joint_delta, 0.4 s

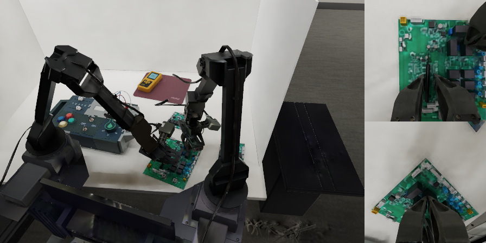R joints 33 17 46 10 31 76, 212 -127 34, -11 6 -99, -78 -63 4, 0. L joints -79 29 32 52 32 -118, 155 -54 18, 43 -5 -90, -12 -99 0, 14. Camera -368 -282 819, 66 20 -72, 29 -96 0

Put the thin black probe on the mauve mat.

R501504501499497503500 L500507498499500501486
